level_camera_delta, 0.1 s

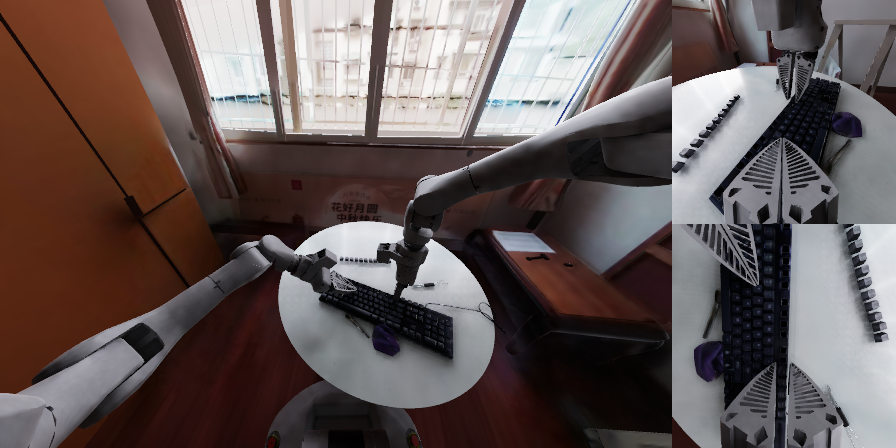R 217 595 406, -1 100 -1, 41 1 91, 21. L 59 588 424, 77 63 7, 9 1 -100, 0. Base. Camera 633, 0 57 82, 100 0 0

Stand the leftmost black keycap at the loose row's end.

R501501501500500500500 L497504500499499501500 B500500500
